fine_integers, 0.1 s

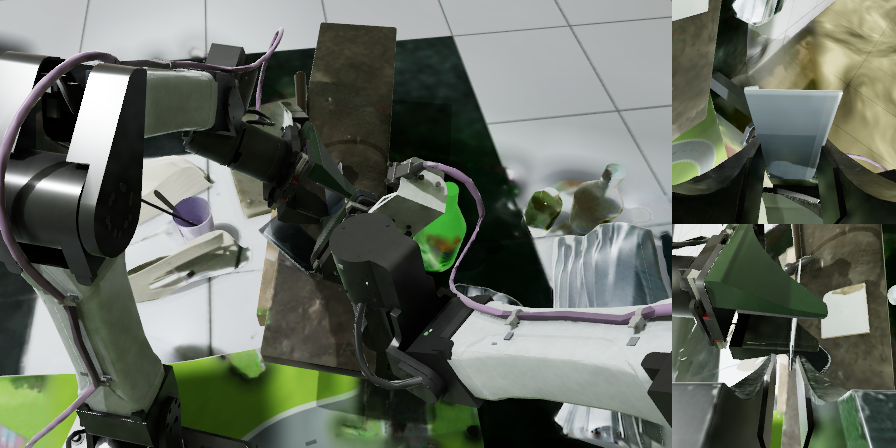R 266 86 132, 88 38 -27, 19 -83 -53, 16. L 306 83 119, 14 -84 -52, 39 -44 81, 37. Camera -120 0 701, 56 12 -82, 21 -98 0
26647,8620,13179,-21265,1862,-14210,1607,30584,8315,11943,20595,5078,-979,3694

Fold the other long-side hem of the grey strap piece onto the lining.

26832,8180,12982,-21162,1841,-14714,1584,30596,8313,11949,20591,5079,-975,2676
